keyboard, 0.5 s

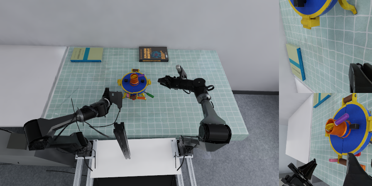R 139 698 507, -75 48 45, 56 83 6, 25. L -170 781 444, -1 73 69, -7 69 -72, 10. Camera 968, 1 85 52, 100 -2 0

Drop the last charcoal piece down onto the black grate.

L> d19 r22 w14 i3 q10 l12 x10
